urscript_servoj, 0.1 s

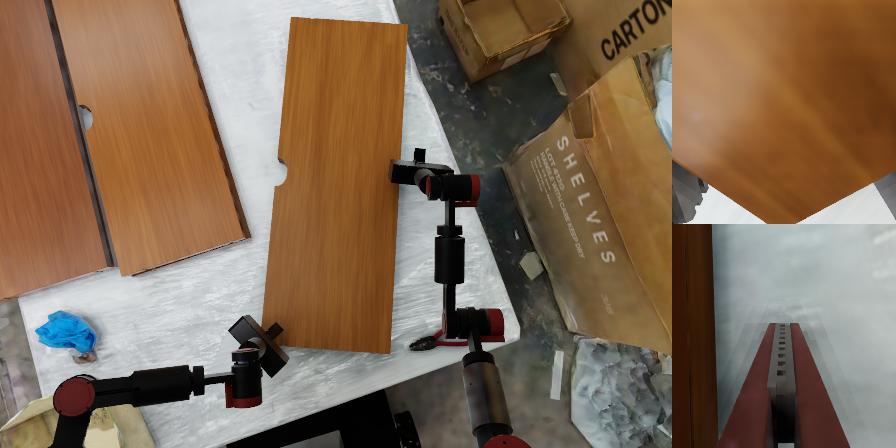R joints 138 -75 -82 -53 2 79 7, 585 -494 24, 38 -14 -91, -37 -93 -2, 0. L joints 11 111 22 -78 -83 72 -40, 263 -12 23, 0 2 -100, -88 -47 -1, 51. Camera 326 -212 1191, 14 -4 -99, -28 -96 0
servoj([2.4122, -1.3043, -1.4379, -0.9322, 0.0408, 1.3816, 0.1191]) # right
rq_move(255) # right
servoj([0.1921, 1.9370, 0.3808, -1.3569, -1.4555, 1.2500, -0.6962]) # left
rq_move(69) # left

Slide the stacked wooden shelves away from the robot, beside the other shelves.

servoj([2.4440, -1.3333, -1.4302, -0.8714, 0.0560, 1.3073, 0.0901]) # right
servoj([0.1915, 1.9571, 0.3740, -1.3276, -1.4687, 1.2584, -0.7041]) # left
rq_move(79) # left
